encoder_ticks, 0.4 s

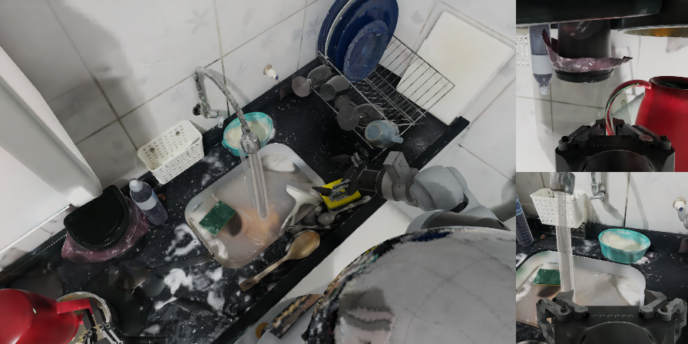R joints -122 73 72 135 20 -32 -38, 294 -343 167, 78 22 -59, 26 -97 -1, 102. L joints 111 -74 -41 -107 152 33 -20, 392 273 200, 95 -23 20, 25 97 -6, 12. Camera 85 62 985, 35 -30 -89, -66 -75 0
664,2882,2863,3581,2276,1685,1614,102,3307,1201,1580,827,3780,2428,1816,12

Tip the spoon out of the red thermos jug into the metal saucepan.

664,2882,2863,3581,2276,1685,1614,102,3301,1190,1582,836,3827,2443,1826,0
